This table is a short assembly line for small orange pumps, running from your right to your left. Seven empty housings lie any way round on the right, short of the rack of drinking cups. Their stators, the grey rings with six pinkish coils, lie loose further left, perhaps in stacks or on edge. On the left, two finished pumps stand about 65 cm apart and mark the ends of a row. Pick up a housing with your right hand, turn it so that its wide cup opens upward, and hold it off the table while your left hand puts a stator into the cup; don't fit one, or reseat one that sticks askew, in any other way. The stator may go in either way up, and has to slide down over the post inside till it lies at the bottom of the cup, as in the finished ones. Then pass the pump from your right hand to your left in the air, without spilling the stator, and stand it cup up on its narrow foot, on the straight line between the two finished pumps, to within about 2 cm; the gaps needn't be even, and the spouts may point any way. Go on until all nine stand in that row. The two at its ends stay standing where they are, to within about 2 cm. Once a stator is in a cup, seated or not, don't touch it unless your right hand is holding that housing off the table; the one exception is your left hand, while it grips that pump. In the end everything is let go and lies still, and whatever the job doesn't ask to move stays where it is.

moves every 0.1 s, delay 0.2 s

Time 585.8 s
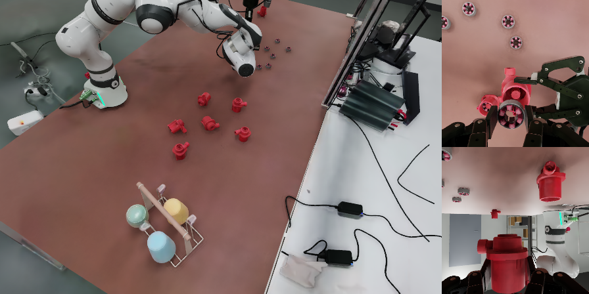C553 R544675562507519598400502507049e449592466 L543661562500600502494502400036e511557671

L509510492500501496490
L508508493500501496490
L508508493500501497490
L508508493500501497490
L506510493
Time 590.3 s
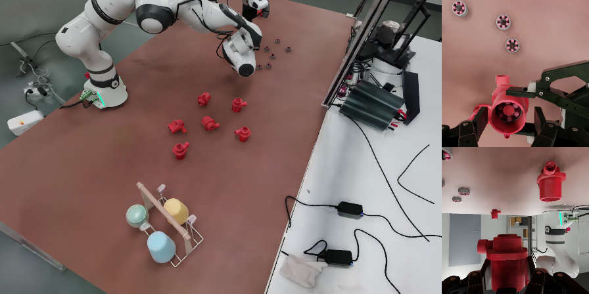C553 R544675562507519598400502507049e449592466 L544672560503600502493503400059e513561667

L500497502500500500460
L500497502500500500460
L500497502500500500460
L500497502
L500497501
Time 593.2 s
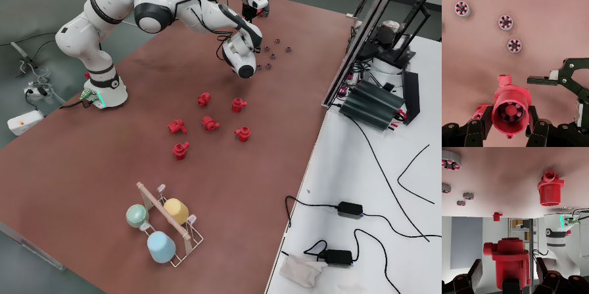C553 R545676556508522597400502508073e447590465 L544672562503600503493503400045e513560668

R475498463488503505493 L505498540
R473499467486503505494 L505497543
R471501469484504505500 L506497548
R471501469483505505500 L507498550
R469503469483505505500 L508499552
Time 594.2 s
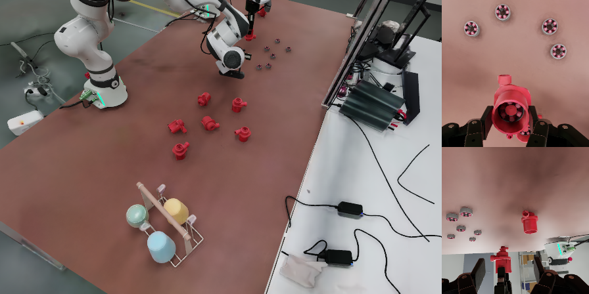C553 R531677530513551585402496518067e430569465 L550676588503600505492505400045e508551682

R478501478488503503500 L507498537497499500490
R477501477487504504500 L507498538497499499490
R475503473485504505500 L508499543497500500490
R480502481488503503500 L506498535
R479500481487503503500 L507497537497500499490
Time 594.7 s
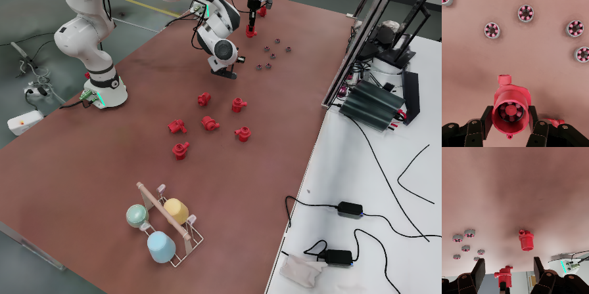C553 R524679520515564575403493525067e422561468 L554678602502600504493504400045e505548689

R478501479486503503500 L508497538497500499490
R476502474484504504500 L509498542497500499490
R481500481488503503500 L507497533497499499490
R480500481488503503500 L507497535497499499490
R478501479487504504500 L507497536497499499490
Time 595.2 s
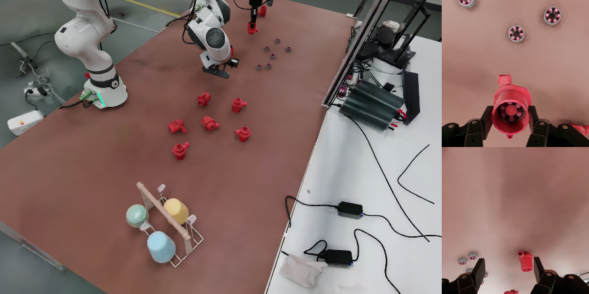C553 R516680510515577562405493531067e413556471 L558680617501600504492504400045e502546695

R476502474485504504500 L509498541497500499490
R481501481489503503500 L507497532497500499490
R480499481489503503500 L508497534496500499490
R479500479487503503500 L508497536496500499490
R477501474485504504500 L510498541496500499490
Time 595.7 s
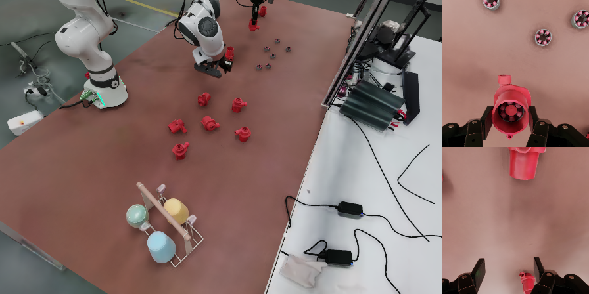C553 R508681500513586549407493537067e405552474 L561682631501600504492504400045e499544700

R482500482488503503500 L508496533497499499490
R481500482488503503500 L508496534497499499490
R480501479487503503500 L508496534497499499490
R478502475486504504500 L510498539497500498490
R483501482489503502500 L508497531497500498490
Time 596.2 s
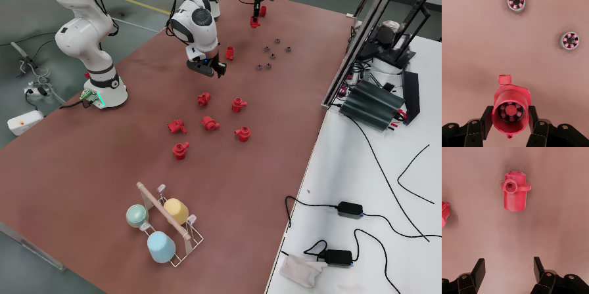C553 R501682491510594534410495543067e398550476 L564684645499600503493503400045e496544705

R485506485490502502500 L509497534497500498490
R487511487489502502500 L510497536497500498490
R487517485488503503500 L512498541497500498490
R491514491491502502500 L510497532498500497490
R496515497494501502500 L511497534498500497490
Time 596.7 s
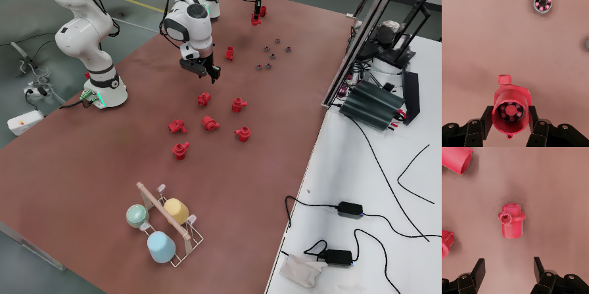C553 R494685482507598518412498548067e394549477 L568686658498600502493502400045e495543709

R501516502495500501500 L511497536498501497490
R504519504495500501500 L514498543499501497490
R506518506497500501500 L512497535499501497490
R507515508 L512497537499501497490
R508511507 L512497538499501497490
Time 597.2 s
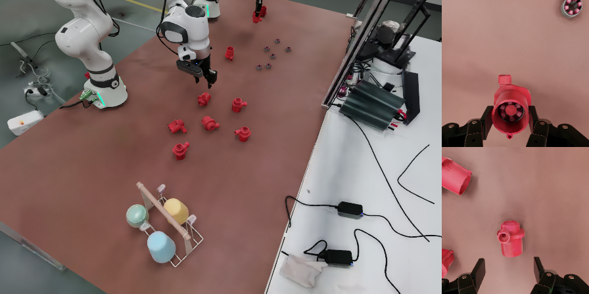C553 R490689479506599509414501551067e394549477 L571688672497600501494500400045e494543712

R508508507 L514498543500501496490
R508506506 L512497534500501496490
R509506506 L512497535500501496490
R508506506 L512498537499502497490
R507505505 L514500543499502497490
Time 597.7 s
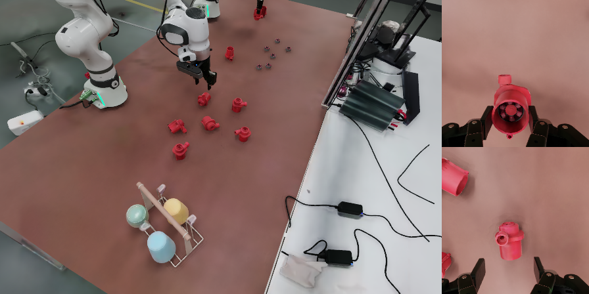C553 R490691479505600508414501551067e396549477 L575690686497600500494500400045e494543714

R506503503 L512499535500501497490
R504501501 L513503536
L514507537
R499498499 L515510539
R498498499 L516518540
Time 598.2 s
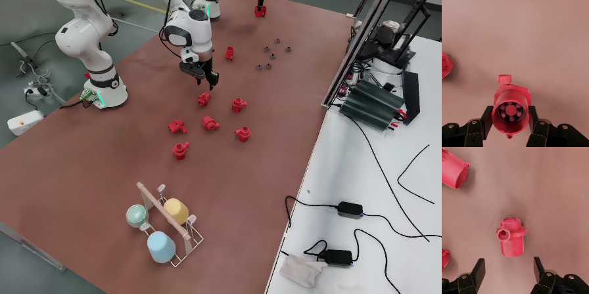C553 R493693481505600509414500550067e400550476 L578690699498600499494499400045e495543716

R497498499 L515523537
R497498499 L514525531
R497498499 L512519521
R497498499 L512518514
R497498499 L513516509
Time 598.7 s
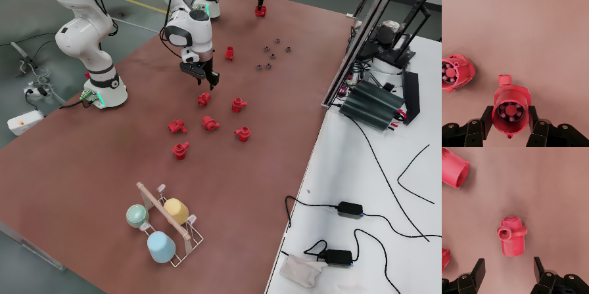C553 R493693481505600509414500550067e400550476 L580696711500600499493499400045e500544716

R497498499 L514516507
R497498499 L513515507
R497498499 L513514506
R497498499 L513513505
R497498499 L513512504
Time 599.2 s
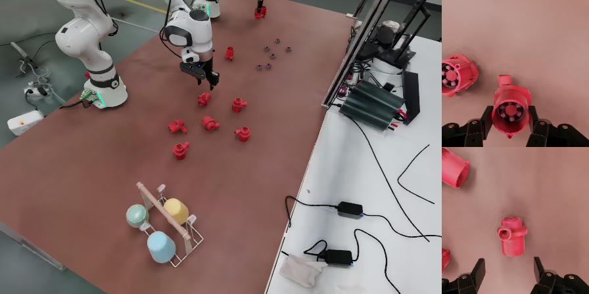C553 R493693481505600509414500550067e400550476 L580701714499600499493499400045e507545714

R498498499 L513512503
R498499499 L512511502
L512508501
L511506500
L511504499
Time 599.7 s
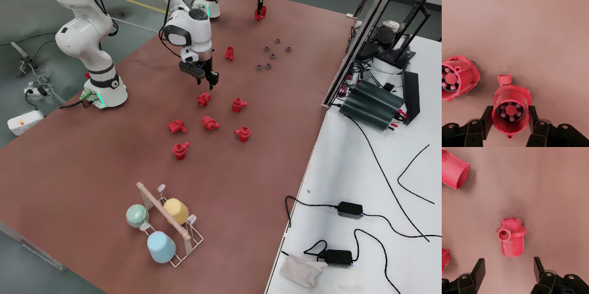C553 R492693481505600508414500550067e399550476 L581704715499600499493499400045e512546712

L511502498
L511502498
L511502498
L509503499
L506503500
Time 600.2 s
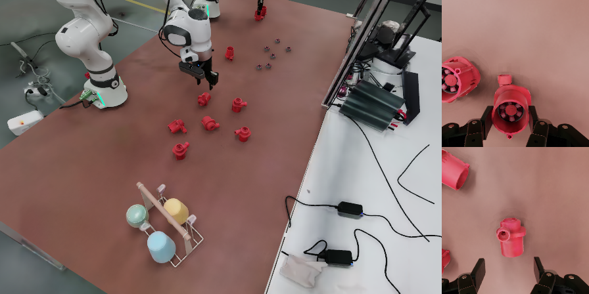C553 R492693481505600508414500550067e399550476 L581705715500600499493499400045e513546711

L503502501
L501502501
L500502501
L500502501500500501515
L500502501500500501515
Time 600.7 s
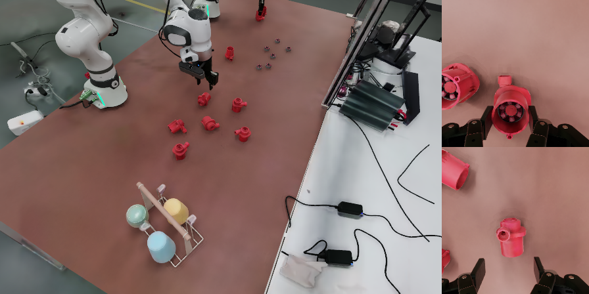C553 R492693481505600508414500550067e399550476 L583705715500600500493500400045e515547711

L500502501500500501515
L500502501500500501510
hold
hold
L498498499
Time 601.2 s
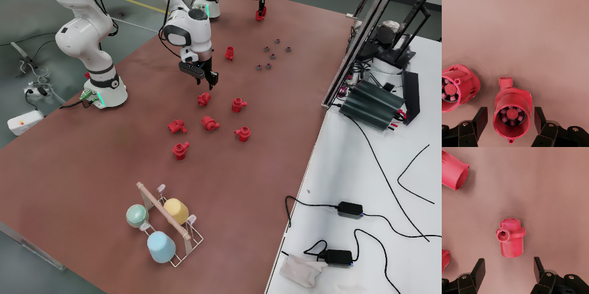C553 R492693481505600508414500550067e399550476 L584706715500600500493500400060e516547710

L498498499
L498498499
L498498499
L498498499
R501510499499499501500 L498487499
R500519498497498502500 L498476499
R500529498496497502500 L499464490499501500500
R501536499496497503500 L500454482500501499500
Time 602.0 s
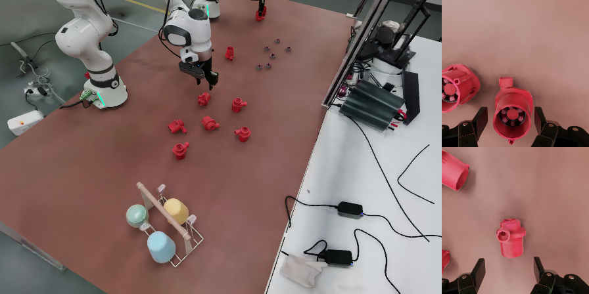C553 R492693480505600508413500550067e399550476 L584706715499600500493500400060e515547710

R504534500497498501500 L500456482
R507531502 L499465472500501498500
R509528504499499499500 L498476464500502498500
R509525505 L498485457501503498500
R508523505 L497491453502503499500
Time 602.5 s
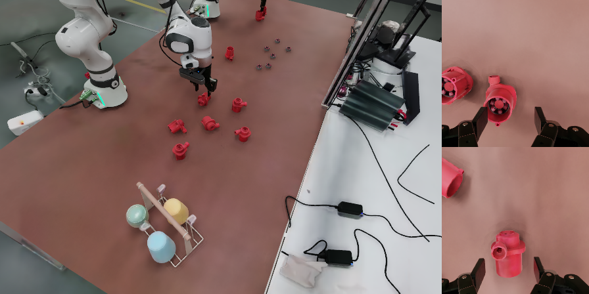C553 R490702479500600503412499548067e406553474 L585694708499600498489498401060e505544713

R508521506 L498494452502503499500
R507519505 L500494452502502499500
R507515505 L502495467
R507513505 L503497467501500500500
R507511505 L503498466501500500500
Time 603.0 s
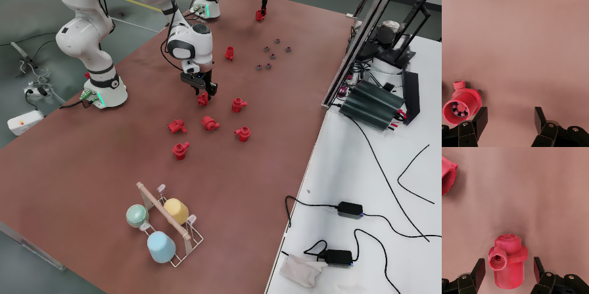C553 R490708479500600503412499547067e412555472 L584692690500600499482499402060e503544711

R507511505 L504500459501501501500
R506510505 L504502468
R506509505 L505504465502500501500
R506508505 L505505463502500501500
R506507504 L506505457502501501500
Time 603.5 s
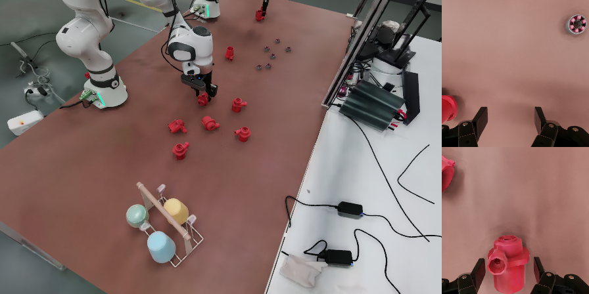C553 R490710479500600503412499547067e414556472 L584690677500600498477498403060e503544708

R506506504 L505504466
R505506504 L506504465502500500500
R503504503 L506504463501500500500
R502502501 L506504457501500500500
L505504467
